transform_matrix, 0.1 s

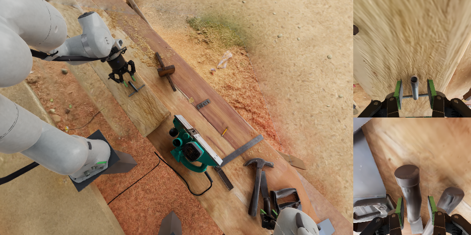R 453 -424 27, 17 19 -97, -72 69 1, 45. L 357 492 79, 0 -37 -93, 100 -1 0, 45. Camera 262 -10 878, 19 22 -96, 76 -64 0
right matrix: -0.672 -0.720 0.171 0.453 -0.694 0.694 0.194 -0.424 -0.259 0.012 -0.966 0.027; gripper: 0.045
left matrix: 0.010 1.000 -0.004 0.357 0.928 -0.010 -0.373 0.492 -0.373 0.000 -0.928 0.079; gripper: 0.045

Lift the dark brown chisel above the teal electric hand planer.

right matrix: -0.674 -0.717 0.177 0.455 -0.693 0.697 0.183 -0.427 -0.254 0.001 -0.967 0.020
left matrix: 0.010 1.000 -0.005 0.357 0.928 -0.011 -0.374 0.492 -0.374 -0.001 -0.928 0.079; gripper: 0.046
